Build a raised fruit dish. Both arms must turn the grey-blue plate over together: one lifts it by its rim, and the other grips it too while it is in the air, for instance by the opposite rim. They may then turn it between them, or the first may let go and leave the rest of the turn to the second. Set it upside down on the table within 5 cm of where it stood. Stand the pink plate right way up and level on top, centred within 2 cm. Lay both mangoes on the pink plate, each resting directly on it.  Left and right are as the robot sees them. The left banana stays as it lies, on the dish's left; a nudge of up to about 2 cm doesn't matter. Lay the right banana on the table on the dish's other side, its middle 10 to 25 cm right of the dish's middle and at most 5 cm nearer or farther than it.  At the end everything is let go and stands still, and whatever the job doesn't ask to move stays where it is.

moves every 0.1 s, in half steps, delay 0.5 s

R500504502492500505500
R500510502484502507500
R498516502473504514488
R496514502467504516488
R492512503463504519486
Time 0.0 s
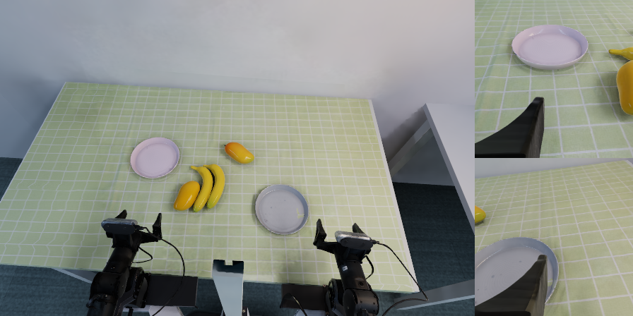C557 R574701324504534594599511492101 L429705333509538592600499491101

R490514503461504519491
R488514503459504519488
R488514503459504521492
R486512505460504523488
R482512507462504525491
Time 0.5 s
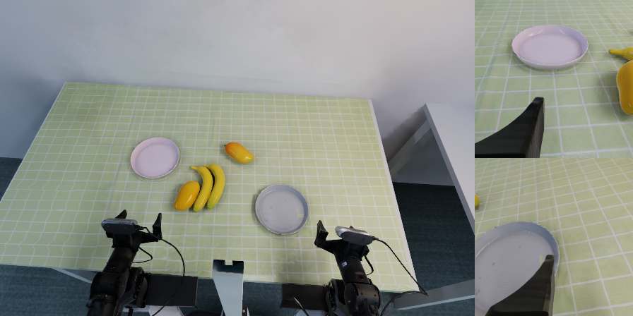C557 R574706324503549587598518487088 L429705333509538592600499491101

R479510512464502527487
R477510514464502529491
R479510516464504529488
R479510516464504529492
R479510518464504529488
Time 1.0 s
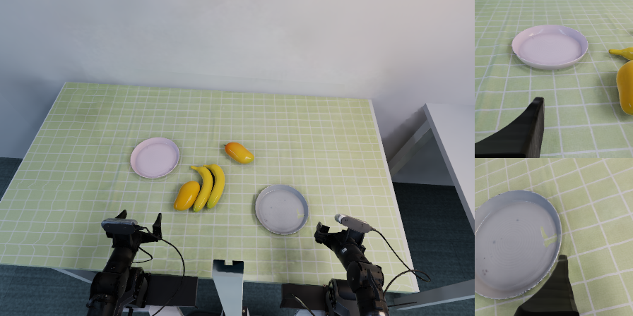C557 R572711323498573569594525476069 L429705333509538592600499491101

R479510519466504528491
R483506517477504522495
R487504517483504519491
R487502517485504517492
R487502517483502517500
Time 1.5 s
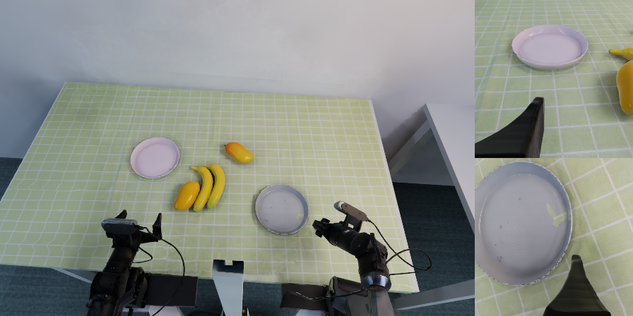C557 R568715325484587547587535464049 L429705333509538592600499491101

R489500517485502515500
R489502515485502517495
R489504517485504519495
R491500515489504515500
R495496512495500508500
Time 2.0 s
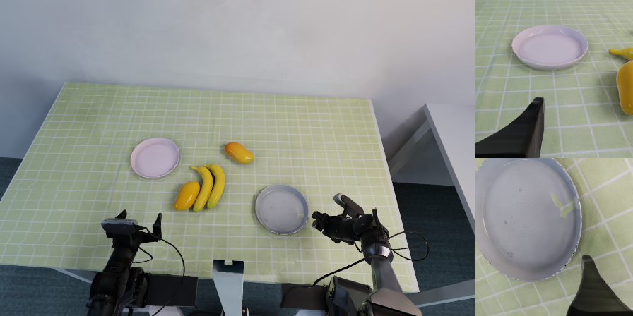C557 R565717327473591533580540454036 L429705333509538592600499491101

R497494508
R497494508
R499494508
R499494508
R498496506
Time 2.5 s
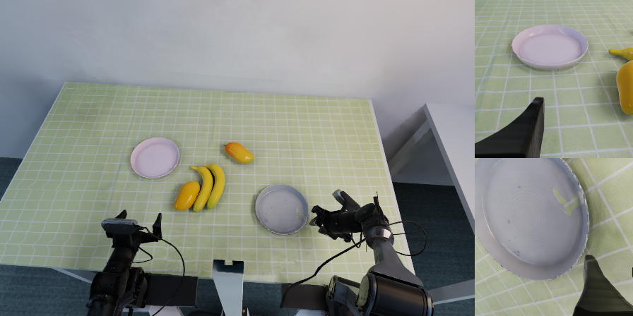C557 R564719328465591524574542448031 L429705333509538592600499491101

R498498504
hold
hold
hold
hold
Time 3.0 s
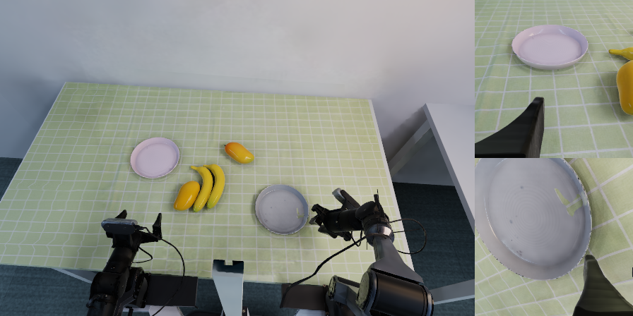C557 R563719329464591523574542448031 L429705333509538592600499491101

R493516513500500500495
R488532525500500500495
R484542531
R486544529
R487540521
R491536513
R494526504
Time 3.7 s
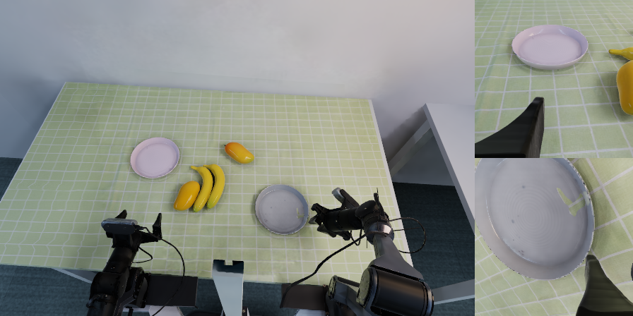C557 R562720330463590522574543448028 L429705333509538592600499491101

R496522500
R496522498
R494524498
R494524498
R496524498
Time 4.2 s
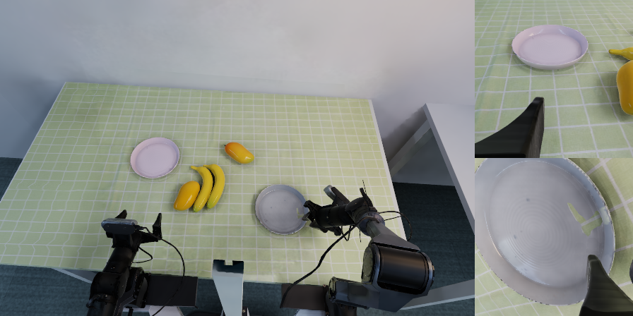C557 R559727335463590523573544448027 L429705333509538592600499491101

R496522496
R498516494500502498474
R499512492500502498474
R501508492500500496488
R501508492
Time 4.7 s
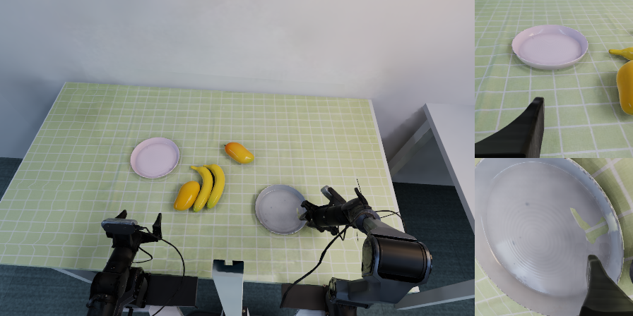C557 R558730337462590523573544448027 L429705333509538592600499491101

R503508492
R503508490
R503506492
R503506492
R503506492
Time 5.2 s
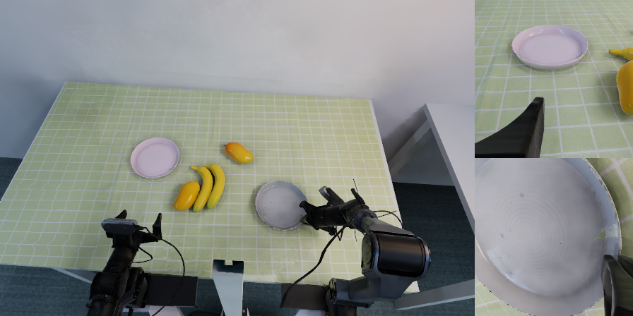C557 R557731337463590524573544448003 L429705333509538592600499491101

R502506494
R502504494
R501504492
R501504492
R499504492
R500482494
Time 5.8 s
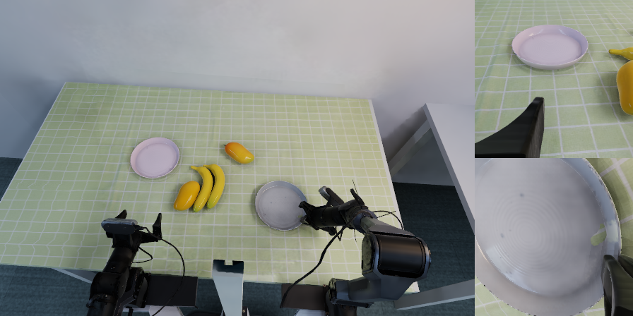C557 R557731337463590524574544449003 L429705333509538592600499491101

R502458494
R517440511505506492498
R532428534515510485498
R529442540515508487498
R538454549521512482498
R548462561526514476498
R557456576536518471498 L499482512504498496500
R562446588544520469498 L496464522508498493500
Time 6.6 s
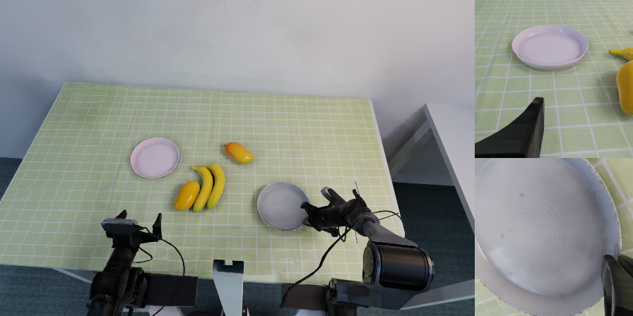C557 R559728336468591524574540446003 L429705333509538592600499491101

R550440585544518475498 L505440538515500489491
R540436581545514479498 L513418547521502486491
R529438572539510483498 L519416547523506486495
R521434569541508487498 L531418548521512486493
R513430569543506489498 L542424549519516485493
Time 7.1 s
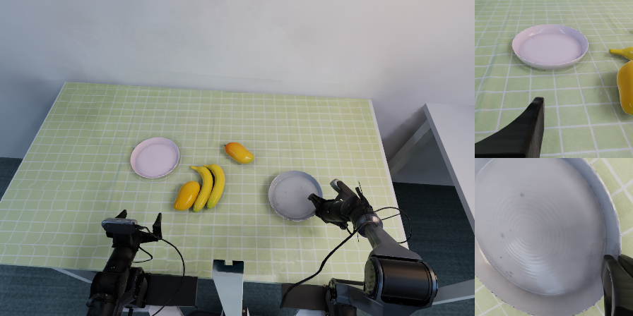C557 R568723343485592537574535443003 L429705334508538592600499492101

R509430568543504491498 L545430545517518485500
R500428564544502495498 L557436542515522481494
R492428561546500499498 L567440541513528479494
R488432553542498499498 L565448536511526479500
R473430550544492505498 L570454531509530479495
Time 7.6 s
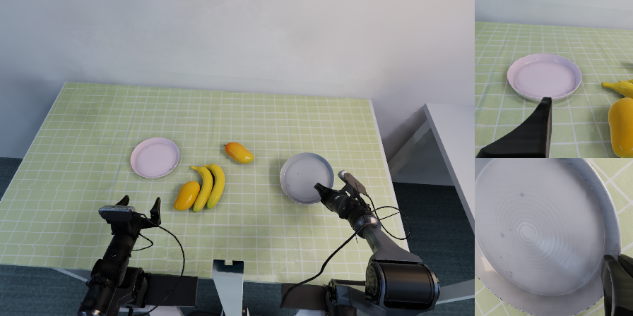C557 R575717354501582557574538444003 L432694342512528595599493490088

R459428547545486509498 L580460526504536478500
R461438539537488509498 L568470519503530482500
R444442532537482513498 L573476513498532478500
R430446527537478517498 L579480512496536478500
R443456522529482516498 L561482510497526482500
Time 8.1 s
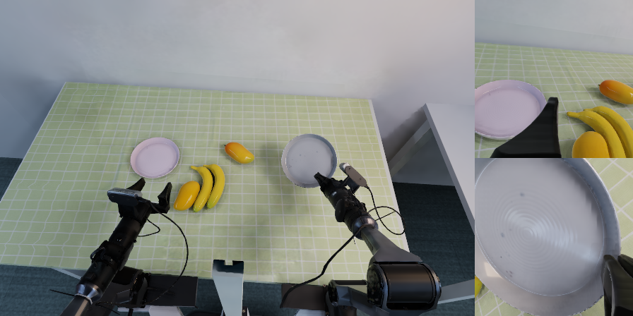C557 R575708364504566575575548454003 L443684350528519594595483475079

R437462512523478518498 L562484504495528482492
R426466505521472521498 L566488501493530482492
R436470504517476519498 L556490500493526484500
R430476497514474521498 L560492496491528483500
R423480489512472525498 L562496492489530481500
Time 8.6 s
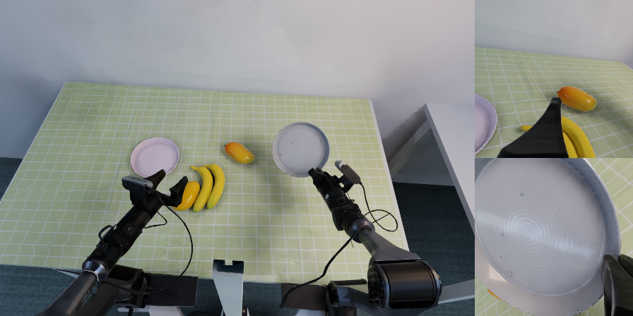C557 R565701369491548587573563473003 L457681353549515586585471456076

R435482491510476521498 L554496492489526485500
R431486483506474524498 L553496488487526483494
R428490479504472524498 L555498486485528483494
R438490480502476522498 L547496489487524485500
R444494480499478520498 L543498487489524487500
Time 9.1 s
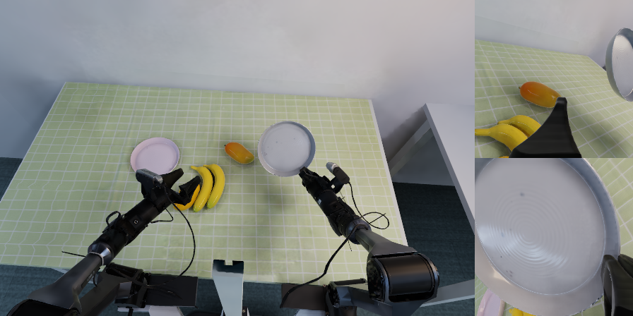C557 R553699368472538588567574489003 L468681353565515575573460445068

R453494481499480518498 L537498487489522489500
R457496481499482518498 L535498488489520489500
R463494485499484514498 L531496488491516489500
R471490490501488512498 L526496492493512490500
R475488494501490510498 L520496495495510492495
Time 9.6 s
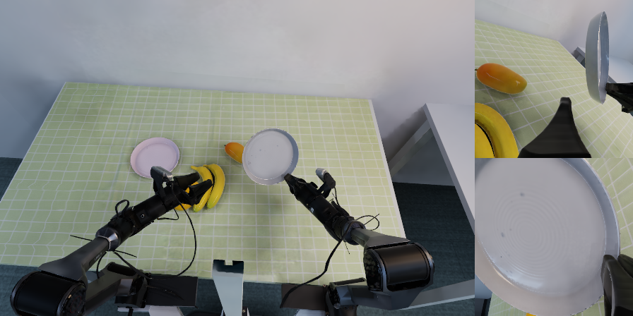C557 R540701363452534581555583498003 L477683351578515561559447439063

R480488495503492508498 L518494497496510494495
R480490497503492508498 L516494495496510494500
R482490497503492508498 L516494495496510494500
R482490497503492508498 L516496495496508494500
R482488497503492508498 L514496497496508494500
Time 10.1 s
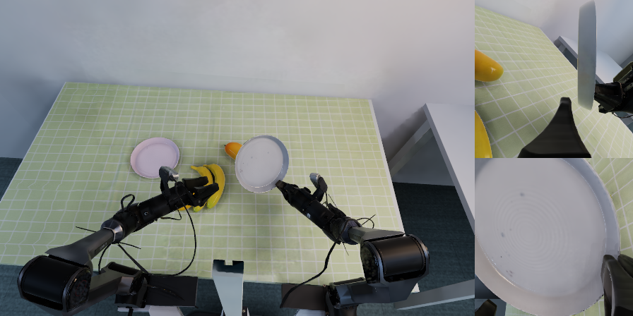C557 R534703358442533574547588498003 L483684349584515552549439438062

R486486503504496506498 L510494499498506496500
R490484505506496504498 L508492499
R495484508506498502498 L506492502
R497484508506498502498 L504492502
R497484508506498502498 L504492502
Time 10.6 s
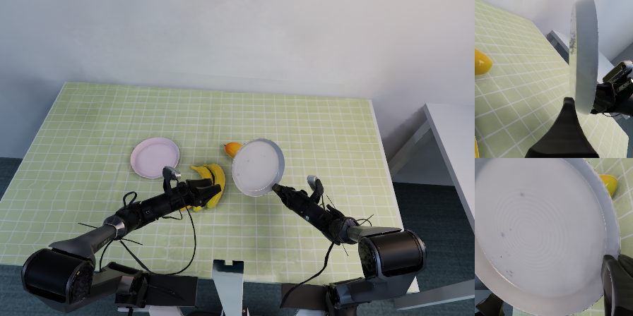C557 R531705356437532571543590497003 L485684348587515547544436438058

R497484510506500502498 L504494502
R497484510506500502498 L504498502
R497486510506500502498 L502500500
R499488508
R498490506
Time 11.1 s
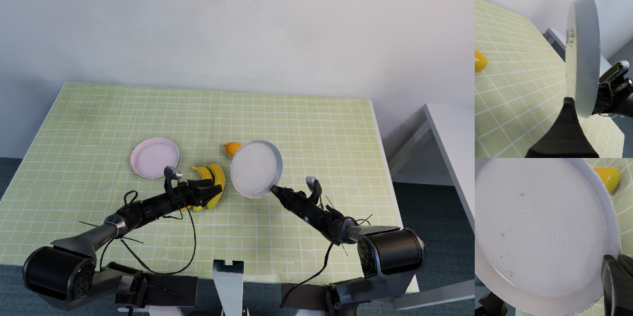C557 R529705355435532569542591497003 L485684347588514545543435438058

R500496504
hold
hold
hold
L511500513
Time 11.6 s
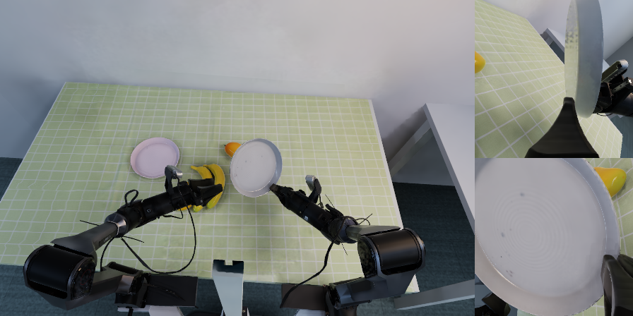C557 R529704355435530569541591499003 L486684347588514545542434437058

L524500524502498502500
L534500534502496502492
L533504538500494504492
L529506536498494504500
L522508531498494502500
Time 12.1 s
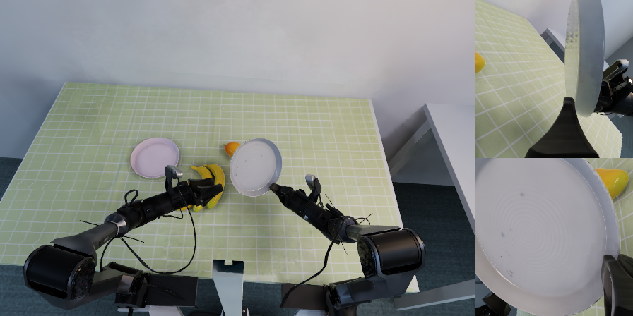C557 R529703356434530569541591500003 L486684348589514544542434437058

L516506523
L513506517
L513506515
L513506515
L513508515
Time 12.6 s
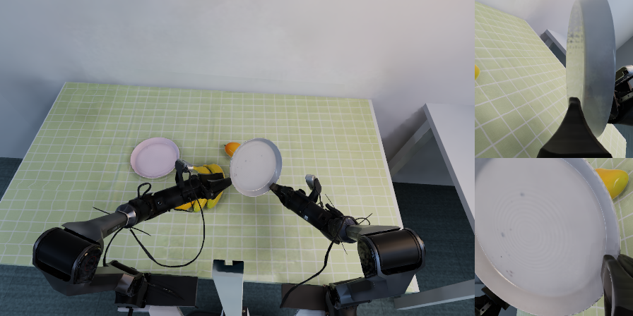C557 R529703356434530570541591500003 L493684353589514544542435437051

L511506513
L509506511
L505506510500498504460
L501504508500498504460
L498504506500498502463
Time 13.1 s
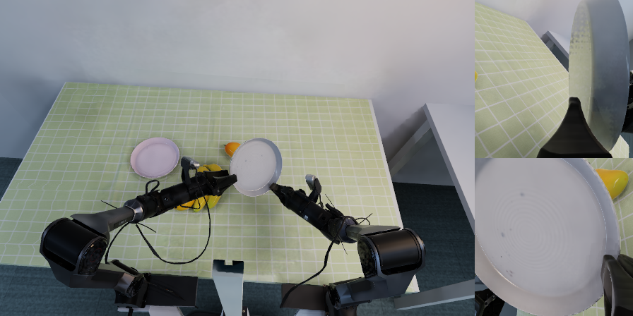C557 R529703356435530570541591500003 L497684355588514545542435437051

L498504502500498502479
L498504502500498502479
L498504502500498502479
hold
hold
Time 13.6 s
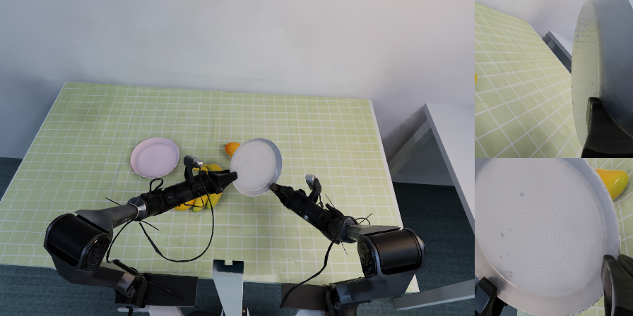C557 R529703356435530570541591500003 L498685357588514546543435437022

hold
hold
hold
R500500500500500500530
R500500500500500500530
R500500498500500500521
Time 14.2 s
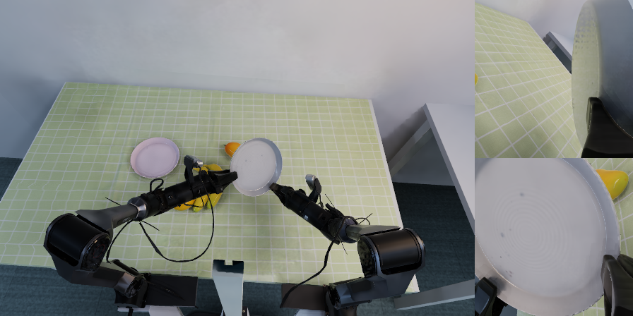C557 R529703356435529570541591500003 L498685357588514546543435437022

L502494498
L502494498
L502494498
L502494498
R517496483 L502494498
R532488468 L502496498
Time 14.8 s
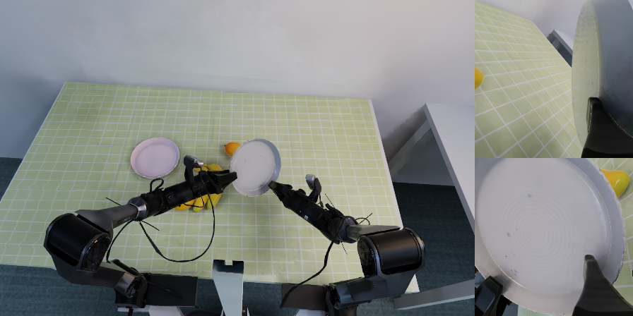C557 R529703356435529570541591500032 L498686357587516547545437437022

R554488474501506486500 L500498498517504507490
R567492487502510476500 L500498498533506516490
R571504515503516464500 L500500500560510532490
R569514535503520458500 L500502500579512543490
R567510547505522454500 L498502500596514553490
R570504553507524451500 L498502502606514559490
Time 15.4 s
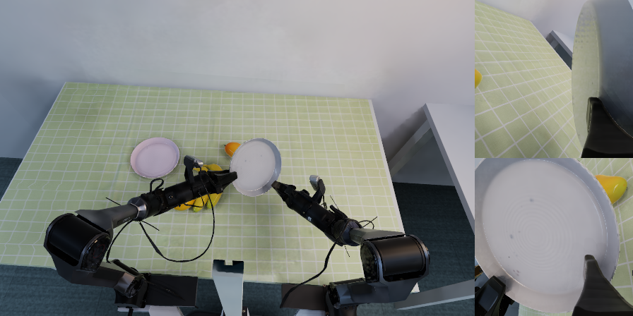C557 R532701354436528571541591501032 L498685357587515546545436437022

R574498551505526454500 L498502502612514560490
R578496549501526454500 L498502502615516562490
R577494541497524454500 L498502502615514562490
R577492535493524452500 L498502502613514562490
R576490525489524453500 L498502502604514557490
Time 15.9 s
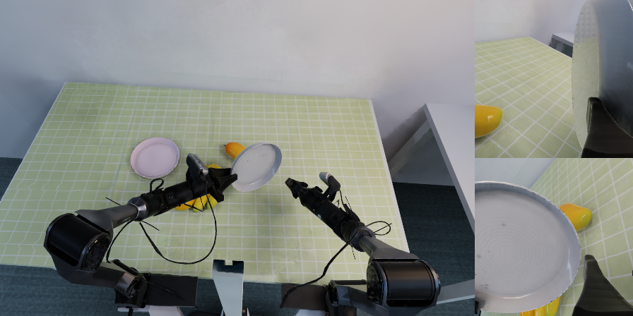C557 R545700359451539578562578500032 L498685357588514546548481414022

R577486517485522455500 L498502502594512552490
R570486503479520459500 L522520494569516541490
R566484493475518462500 L545538487549518537490
R547490491480512469500 L545538487526514524490
R539490479474506474500 L549540489522514523490
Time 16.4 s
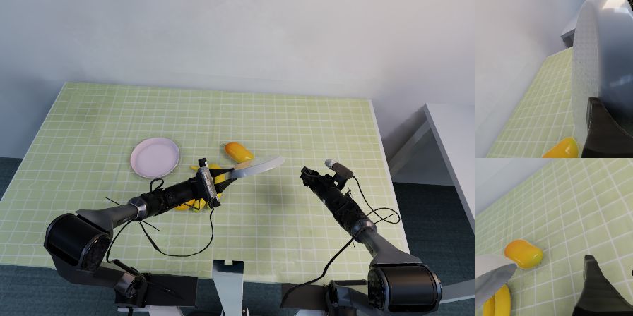C557 R560699368479550584583555488032 L498685357588515546527564428022

R534488472470504476500 L555544490520516525490
R524488472473502480500 L548536493518514521490
R515488463469500484500 L549542491518516523490
R511486455467498484500 L553544488520516523490
R505488458469496488500 L547538491518514521490
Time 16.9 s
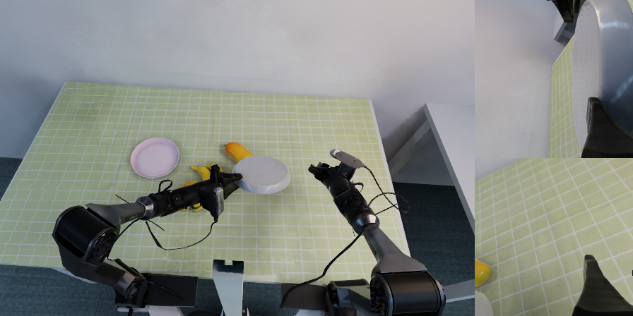C557 R572696369503562578591530473032 L504691354589519541499591458022

R499488456471492490500 L543536491517514519490
R495490458474490494500 L538532493515512517490
R491490461476490496500 L536528493515510515490
R491490465480492497500 L532526494513508515490
R494492470484494497500 L526520498509506511490
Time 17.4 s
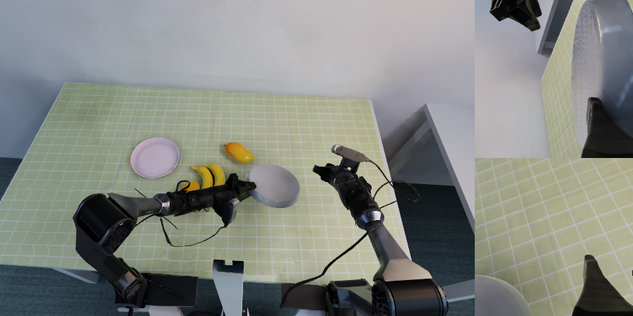C557 R575693363511575565594513468032 L515700350590528532481594471022

R496492474486496497500 L520514501507506510490
R496494478488496499500 L516512501507504508490
R496494478490496499500 L516512499507504508490
R494494478490496499500 L516512497509506509490
R495494480490496499500 L516512499507506508490
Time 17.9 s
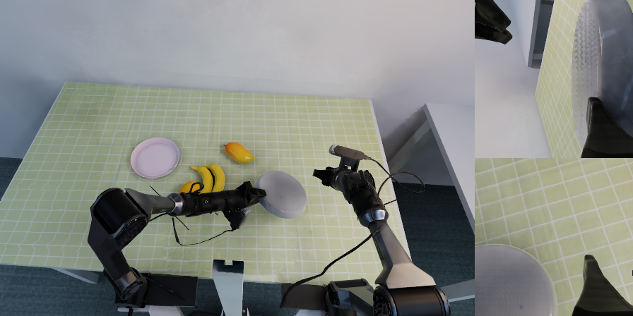C557 R574691357510584553596506473032 L522706348590535527470593481022

R497494482490496499500 L514508501507504508490
R499494486494498498500 L510506501504502506490
R499496490 L506504500504502504490
R501498492 L504502502
R502498494 L502500504
